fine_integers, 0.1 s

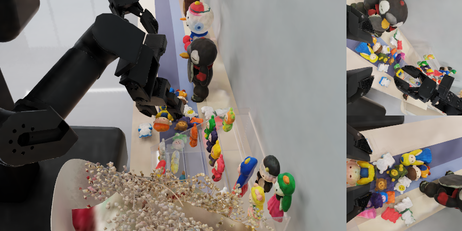R 293 58 74, 20 41 -89, 97 -23 11, 46. L 223 274 186, 51 -65 -56, -79 -62 0, 48. Camera 336 -638 681, -2 75 -66, 100 3 0
29284,5826,7359,-22317,-18050,-6351,4570,22290,27409,18602,22092,-10805,11803,4809

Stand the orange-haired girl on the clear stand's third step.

29338,5792,10168,-21177,-19160,-6302,3867,22301,27404,18617,22085,-10802,11817,4910
